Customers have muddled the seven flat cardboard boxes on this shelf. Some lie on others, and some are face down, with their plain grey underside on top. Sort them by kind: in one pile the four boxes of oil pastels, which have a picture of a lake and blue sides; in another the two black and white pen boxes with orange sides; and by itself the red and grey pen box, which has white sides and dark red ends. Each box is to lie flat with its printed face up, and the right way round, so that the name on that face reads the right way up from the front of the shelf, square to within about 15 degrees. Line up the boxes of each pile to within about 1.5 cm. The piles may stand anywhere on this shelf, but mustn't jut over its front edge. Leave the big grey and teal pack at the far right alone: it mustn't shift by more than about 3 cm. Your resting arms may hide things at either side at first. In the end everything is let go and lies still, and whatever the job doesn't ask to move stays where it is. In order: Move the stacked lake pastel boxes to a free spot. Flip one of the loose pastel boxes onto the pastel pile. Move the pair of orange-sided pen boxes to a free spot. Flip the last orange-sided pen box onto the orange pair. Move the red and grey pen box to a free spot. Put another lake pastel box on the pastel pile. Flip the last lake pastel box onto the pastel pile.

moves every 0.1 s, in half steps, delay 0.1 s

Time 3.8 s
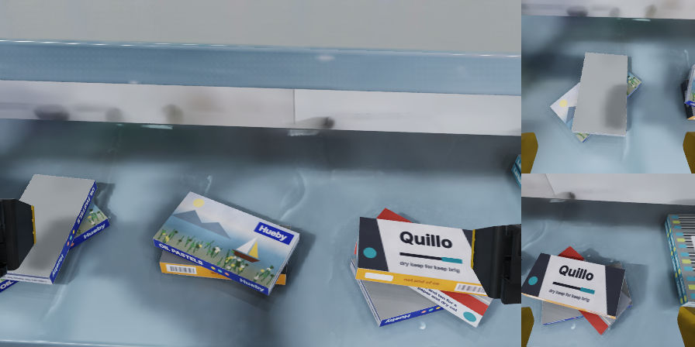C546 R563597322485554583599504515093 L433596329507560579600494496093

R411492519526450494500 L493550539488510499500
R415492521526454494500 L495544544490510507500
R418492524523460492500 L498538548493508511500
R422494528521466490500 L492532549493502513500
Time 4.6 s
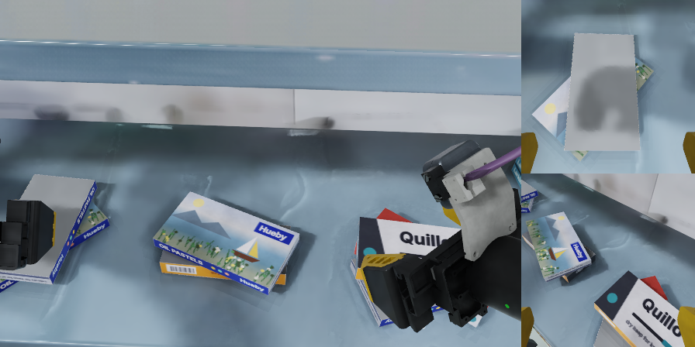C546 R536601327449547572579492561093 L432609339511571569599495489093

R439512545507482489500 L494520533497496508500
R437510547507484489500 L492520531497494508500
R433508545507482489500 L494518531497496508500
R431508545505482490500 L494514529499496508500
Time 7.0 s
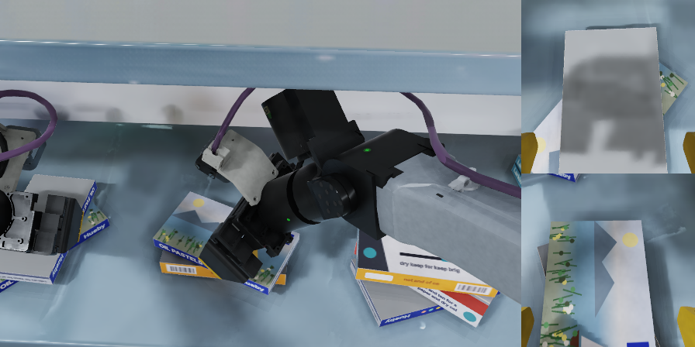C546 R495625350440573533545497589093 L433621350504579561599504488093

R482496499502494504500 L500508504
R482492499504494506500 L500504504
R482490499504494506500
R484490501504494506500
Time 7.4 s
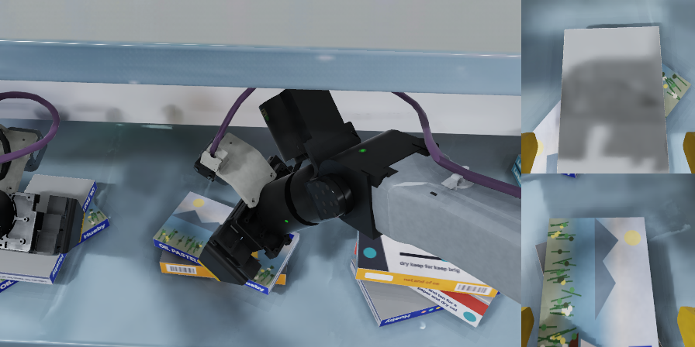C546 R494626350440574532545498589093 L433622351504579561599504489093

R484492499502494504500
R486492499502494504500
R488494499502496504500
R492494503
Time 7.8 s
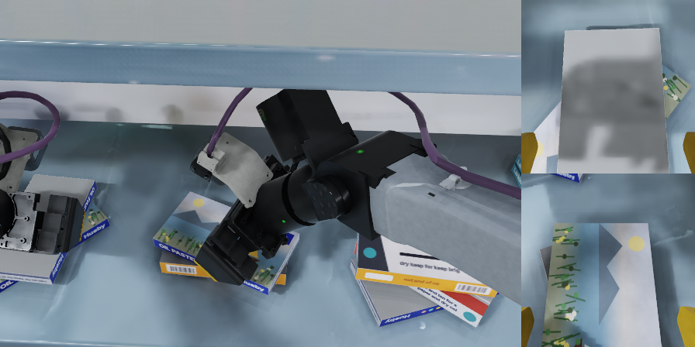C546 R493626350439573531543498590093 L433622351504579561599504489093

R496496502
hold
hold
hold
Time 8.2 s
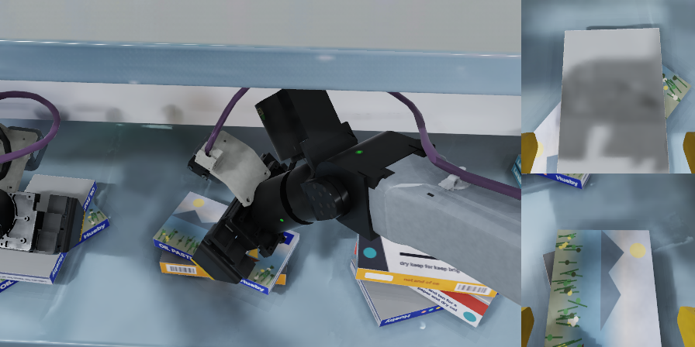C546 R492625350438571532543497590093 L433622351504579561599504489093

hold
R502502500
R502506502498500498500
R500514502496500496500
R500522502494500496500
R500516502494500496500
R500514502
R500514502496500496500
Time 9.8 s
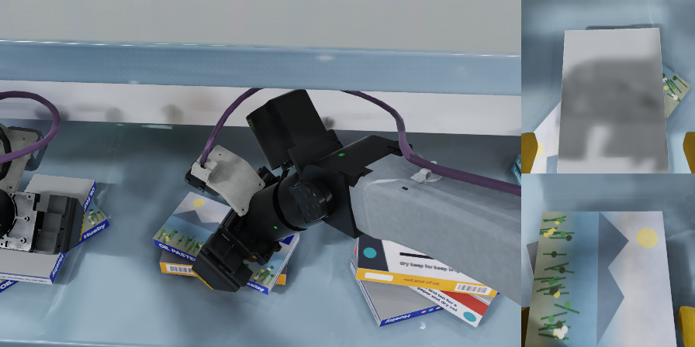C546 R492632350440576527542501591093 L433622351504579561599504489093

hold
R502500500498502500460
R502500500498502500460
R502500502500502500460
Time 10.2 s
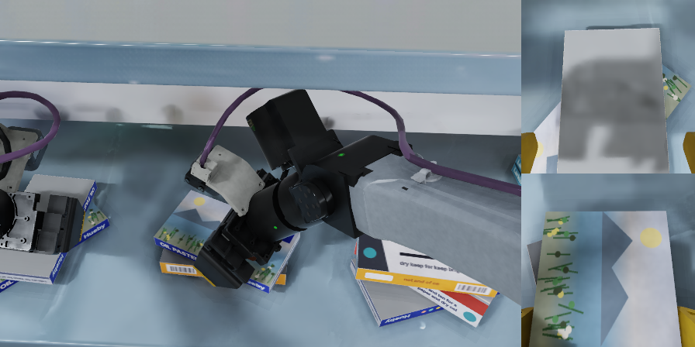C546 R492632350440576527542501591084 L433622351504579561599504489093

R502500502500500498460
R502500500500500498460
R502488500
R502476500
R502460500
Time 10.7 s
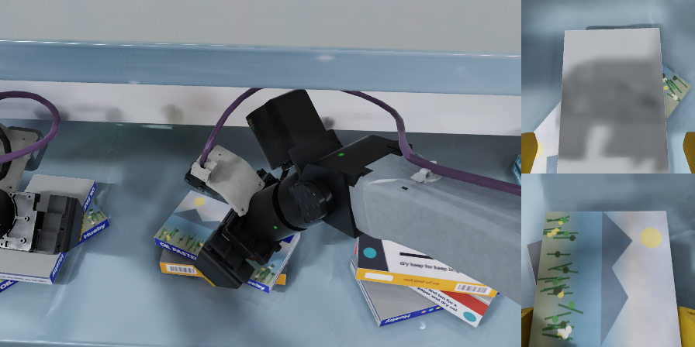C546 R491632350440576527542501591084 L433622351504579561599504489093

R500448500
R482446499500494502490
R466446497498488506490
R444462500499476508490
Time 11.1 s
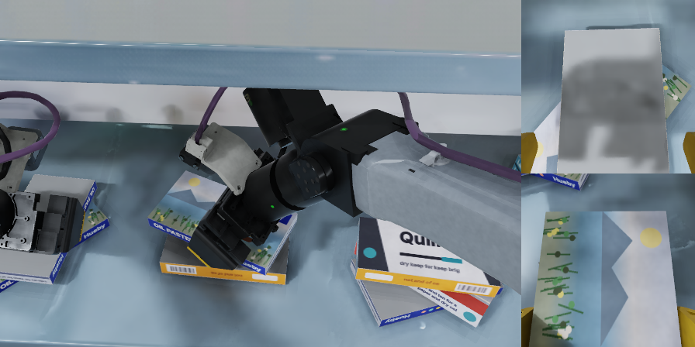C546 R490624352439574528542500591084 L433622351504579561599504489093

R428476502499468510490
R439492519501462510490
R452498532503458510490
R490500549504460506490
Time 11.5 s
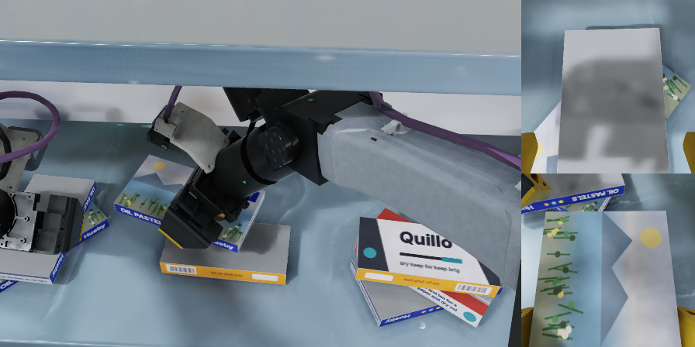C546 R479621356433571520530501596084 L433622351504579561599504489093

R521502559504466502490
R542502555504472500490
R552506548502474498490
R553512540500474496490
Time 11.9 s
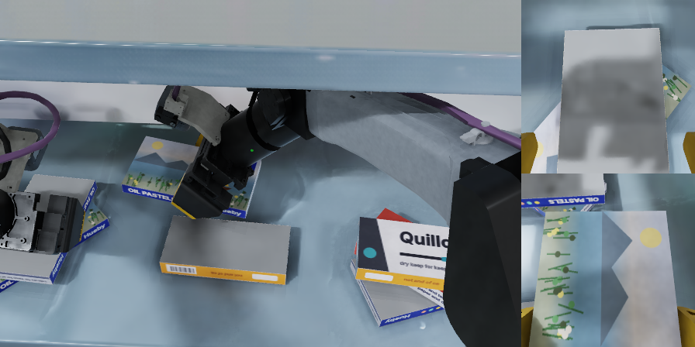C546 R481622369430570514517497598084 L433622351504579561599504489093

R546514529498478496490
R548520526496480494490
R550522524494482494490
R535516513494484496490
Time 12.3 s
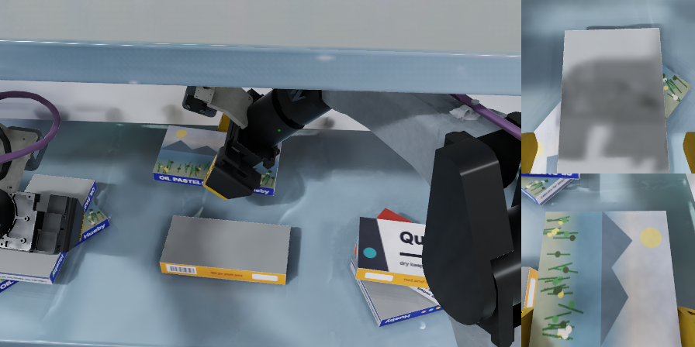C546 R488624378432572511510494599084 L433622351504579561599504489093

R535520507494488498490
R532522502492488499490
R524526500492490501490
R522530502492492501490
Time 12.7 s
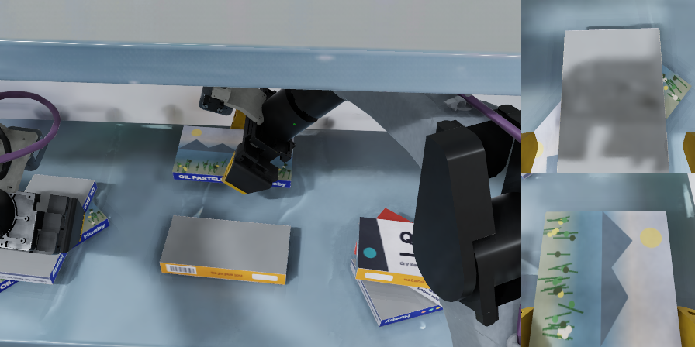C546 R493628383434574509505493600084 L433622351504579561599504489093

R515524493492494501490
R509524487490494503490
R507526485488496503490
R507530485486496501490
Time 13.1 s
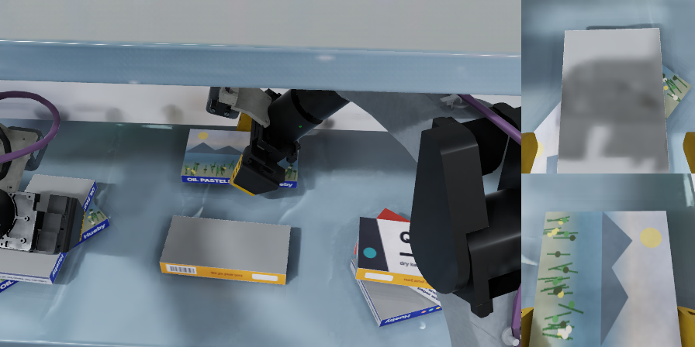C546 R494630384434575508504492600084 L433622351504579561599504489093

R507534485484496501490
R507536485484496501490
R507532485484498501490
R507526483484498503490
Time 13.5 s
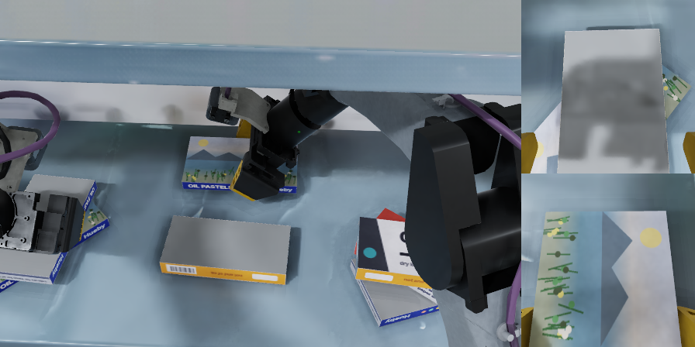C546 R494634385435576506503495600084 L433622351504579561599504489093

R507520483486498503490
R507516483486498503490
R507514483486498503490
R507514483486498503490
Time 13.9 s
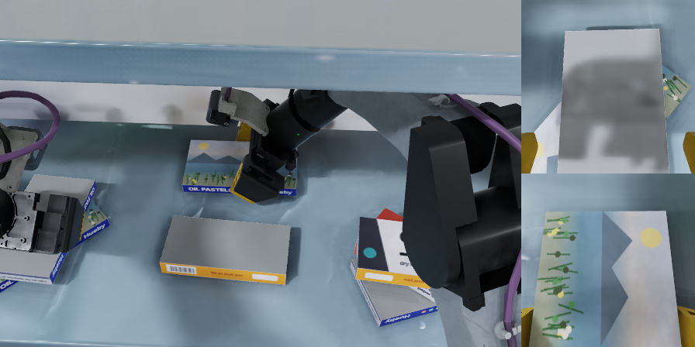C546 R494635385435576505503496600084 L433622351504579561599504489093

R507512483488498503490
R507510483488498503490
R507508485490498503490
R507508487490500503490
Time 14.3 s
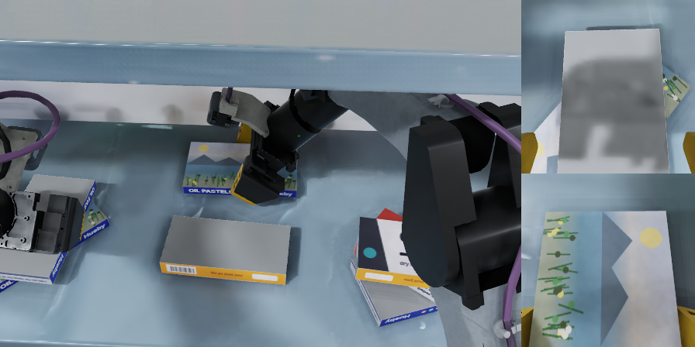C546 R494636384435576504502497600084 L433622351504579561599504489093

R503508490494500500490
R501506492
R500506494
R500504496
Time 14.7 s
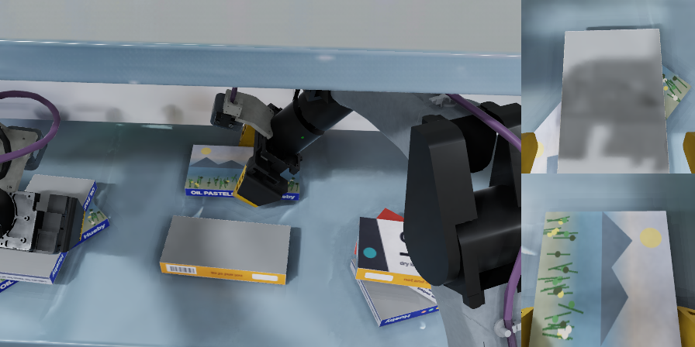C546 R495636383434575501502500600084 L433622351504579561599504489093

hold
hold
hold
hold
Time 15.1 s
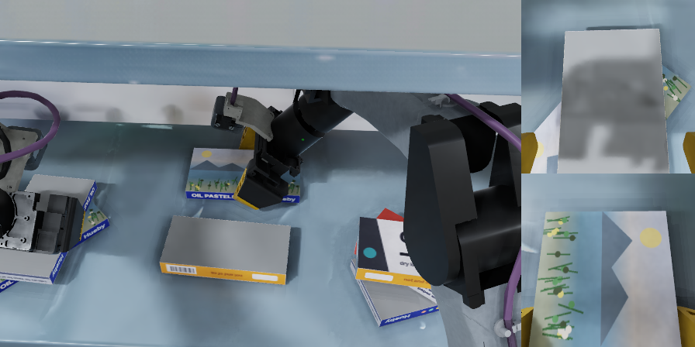C546 R495637383434575501502501600084 L433622351504579561599504489093

hold
R498498500500500500514 L500504500498500500500
R500498500500500500510 L500506500
R500498500500500500509 L500516502492500499500
L500524502490500497500
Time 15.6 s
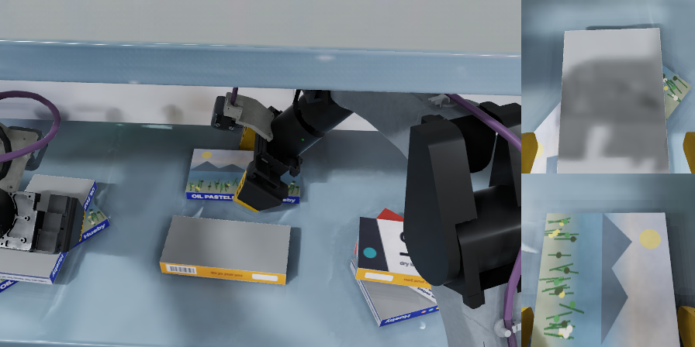C546 R495637383434575501502501600092 L433622351504580560599504489093

L498522502490500497500
L500522500492500497500
L500520498492500499500
L498520498492498499500
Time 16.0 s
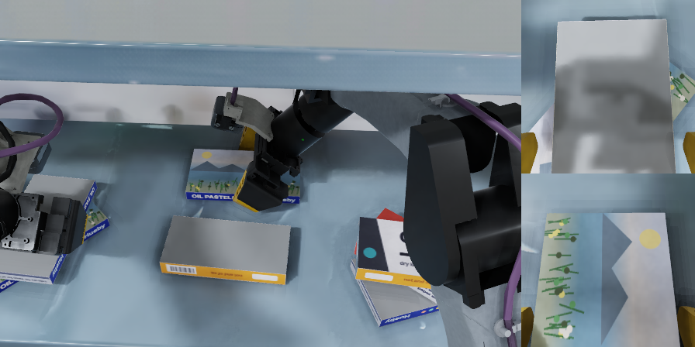C546 R495637383434575501502501600092 L433625352505582557599502488093

L498518498492498499500
L500520498492500499500
L500520498492500497500
L500520498492500499500
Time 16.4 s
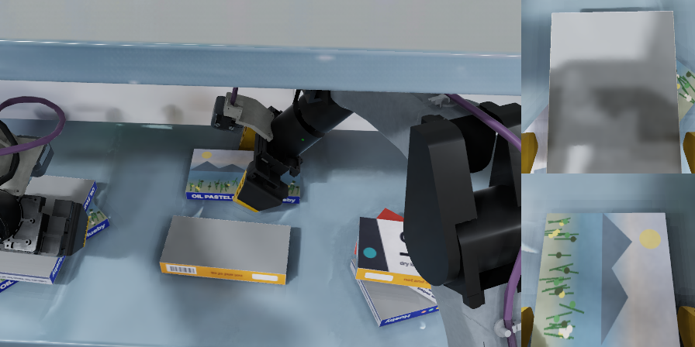C546 R495637383434575501502501600092 L432628352505584554599501488093

L500514498
L500508498
L500504498
L500504498
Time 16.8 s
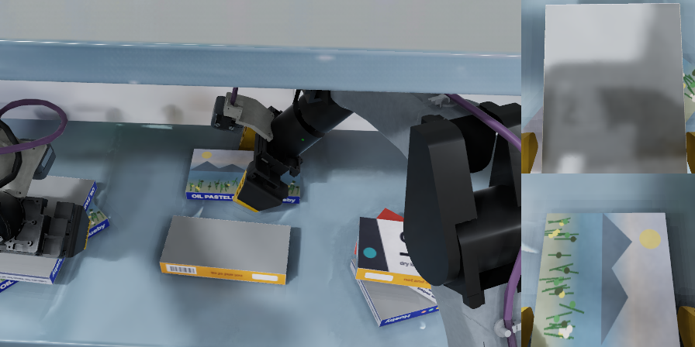C546 R495637383434575501502501600092 L432629353506585552599500488093

L500504498
L500504498
L500504496
L500504496
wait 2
L500502498500500498460
L500502498500498498460
L500502498500498500460
L500502498500498500460
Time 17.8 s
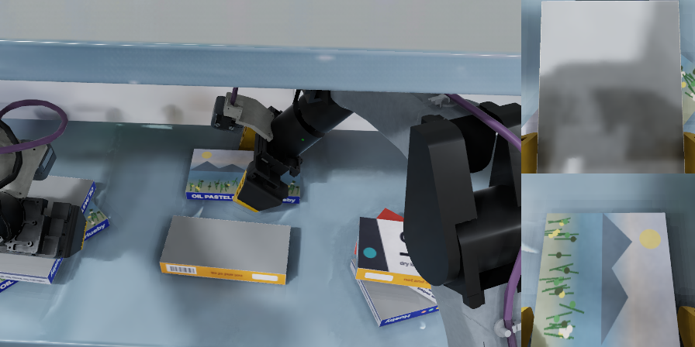C546 R495637383434575501502501600092 L432629352506586551599500488084

L498502498500500500460
R500486502504500502500
R500472502506500502500
R500460500510500503500
R500448500512500505500
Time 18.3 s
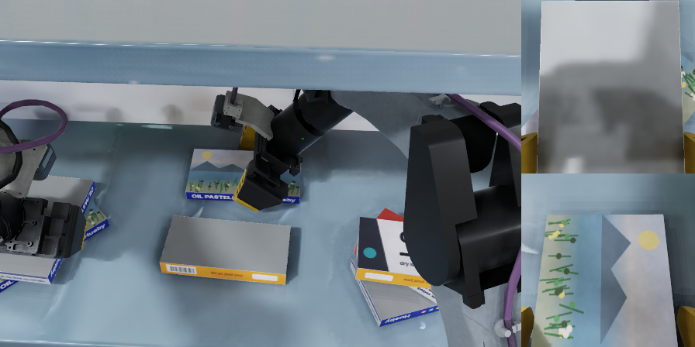C546 R495636383434575501502501600092 L432629352506586551599500488084

R500448498512500505500
R500444498514500505500
R496436498515502507500 L502490498
R494432498513506511500 L502478498
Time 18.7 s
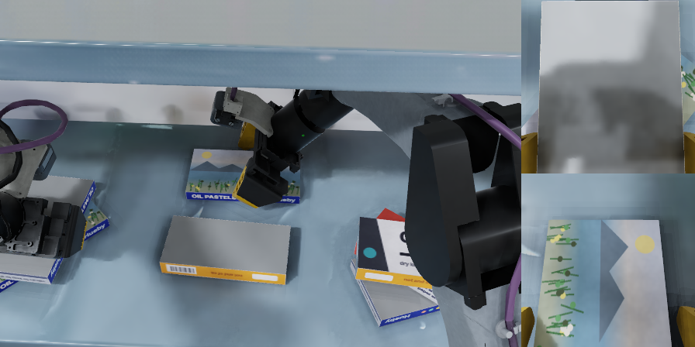C546 R495635383434575502502499600092 L432629352506586551599500488084

R484428497510512519500 L508462497500498496490
R476426498508520525500 L514446497501498492490
R468428496507526536500 L538438499504494478490
R462428497507530542500 L562438497507492463490
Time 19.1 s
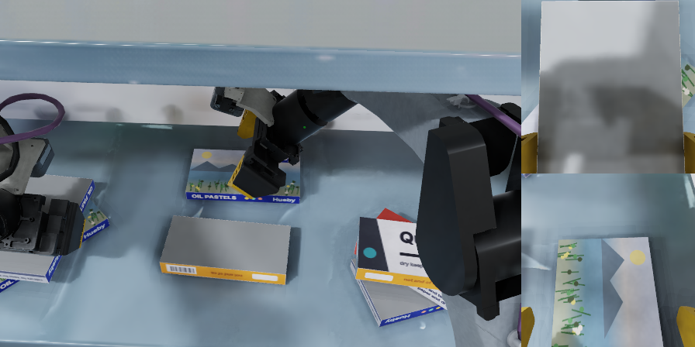C546 R494629382430571507508499600092 L433627351506587550599499489084

R458422495508530548500 L586440493506490449490
R456414497508530550500 L598438490508490443490
R463404493510530553500 L600432494507488439490
R473398486510530555500 L602430494507488437490
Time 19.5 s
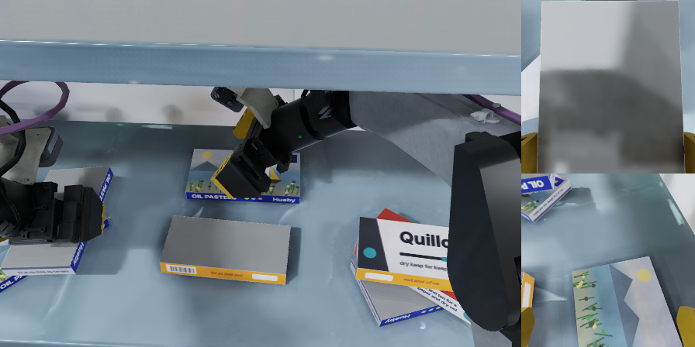C546 R490624379420558516524505597092 L443622350520584550598480494084

R486392473510526555500 L602430494503488436490
R495386466510524555500 L602430494501490434490
R509384457510520553500 L598432494499492436490
R520388450510518551500 L592434495499492440490
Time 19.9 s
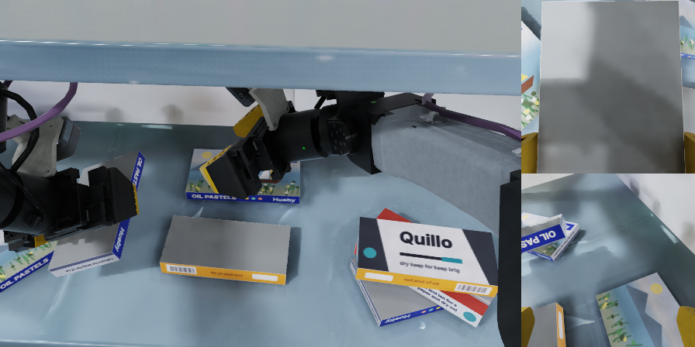C546 R489616373413541527535514592092 L456617348538577550589455500084

R521402460509514541500 L574440500502494450490
R529410458509512537500 L568442503504496454490
R541416457509512535500 L567446505502496454490
R552422446507512534500 L570448503502498454490
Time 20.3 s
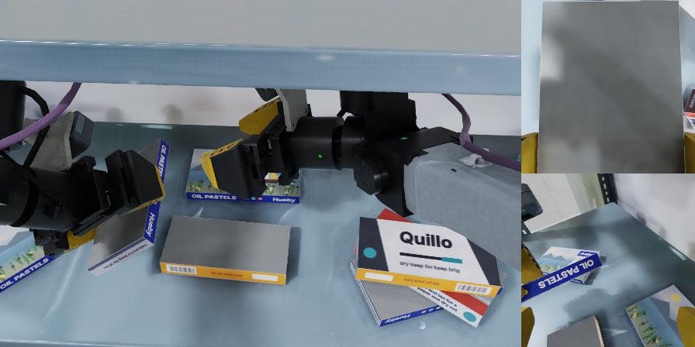C546 R491606364409526531537523590092 L465611346552570549578438506084

R554420442507510534500 L572448500500500454490
R554418440506508532500 L570448499500500454490
R553426438506506532500 L570446501500500454490
R555432438504504530500 L572444498500502454490
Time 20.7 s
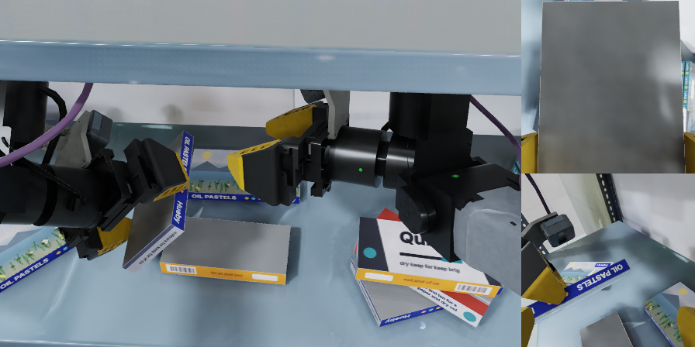C546 R499598355408514535538530588092 L474608346562562547566426511084

R555438436502504528500 L572440498500502452490
R551442438502502524500 L568440499500502454490
R548448440504502522500 L572436498498502450490
R540458449504502520500 L574434498498504450490
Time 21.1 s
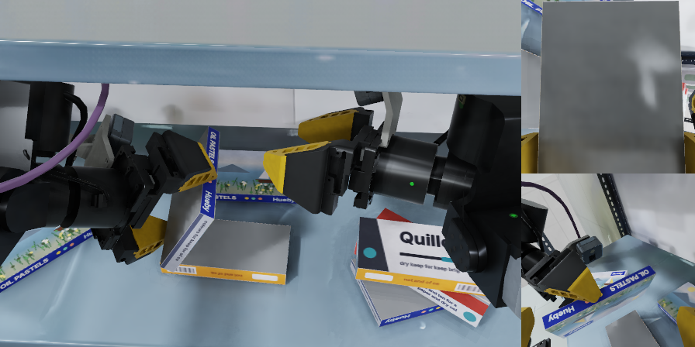C546 R507589346407504537536536586092 L483605344572553545552416517084

R529472462503502516500 L564436499501504456490
R522478472503502512500 L556438498503506460490
R518480479505502510500 L548440498505506463490
R517484483507504508500 L544444497505506465490
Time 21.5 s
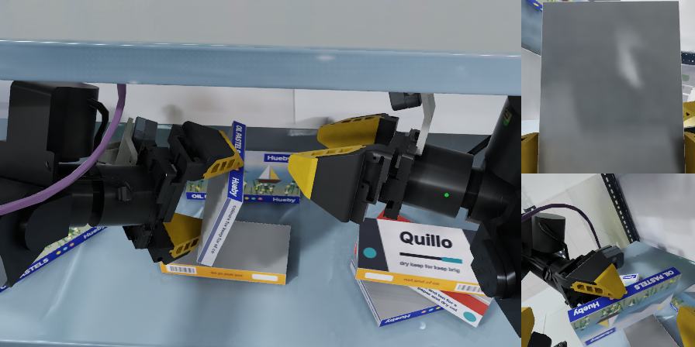C546 R511585340407499536532541585092 L491602344579544542537410523084

R513486485506504506500 L534448497508506471490
R509490489508504505500 L530450498508506475490
R508492495508504503500 L528452498508506477490
R508494497508506503500 L530456496508508477490
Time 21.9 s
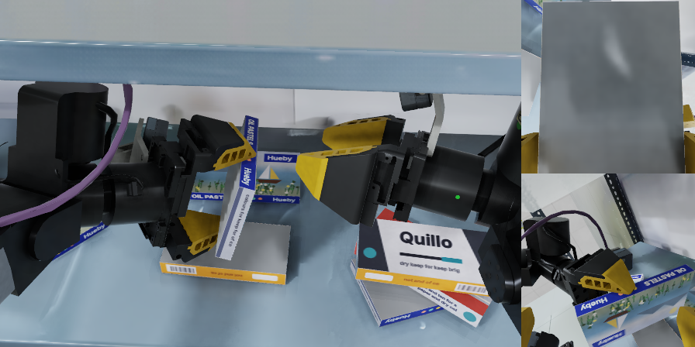C546 R512584338406498535531543585092 L495600344583537542529408526084

R508494499510506503500 L528460494508508479490
R508494499510508503500 L528462494509508481490
R508492499510506501500 L528460494509508481490
R504490500508506501500 L524464496509508483490
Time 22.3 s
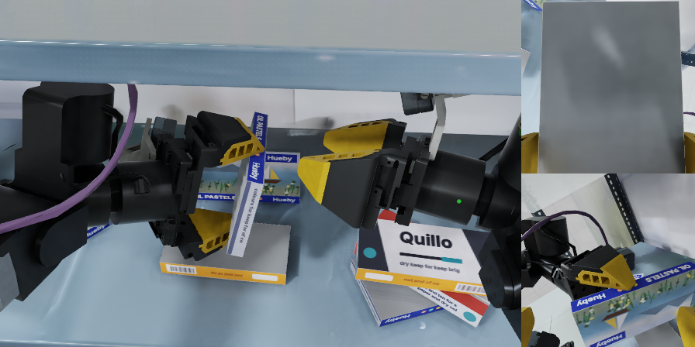C546 R512585338406497535531542585092 L497598344585533540524407528084

R504492504506504502500 L518468499509506485490
R502496504 L514472499509506487490
R502502506 L512474499511506489490
R500504506 L512476497511508491490
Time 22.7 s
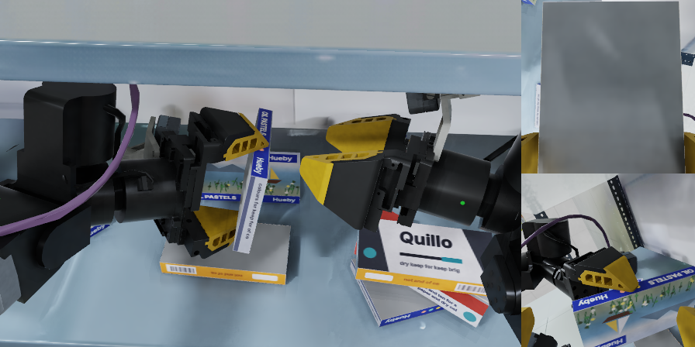C546 R513583337407495536531539587092 L498597344586531540521406528084

R500504504 L512476497511508491490
R500504504 L512478497509506491490
L508482499510504493490
L504488500506502496490
